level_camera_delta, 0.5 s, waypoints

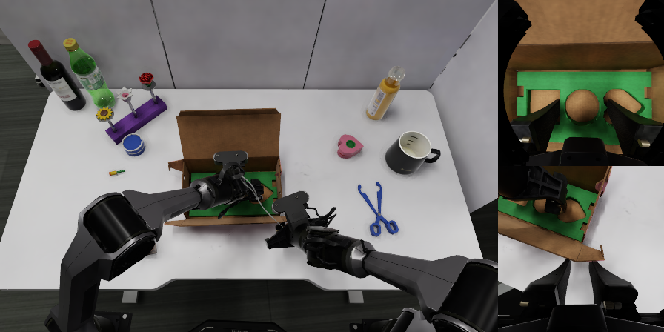R 95 794 243, -18 88 44, 93 1 36, 31. L -35 837 348, 0 95 32, 100 0 3, 82. Camera 853, 0 89 45, 100 0 0

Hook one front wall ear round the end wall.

R499485538502497500501 L484522487494499506494
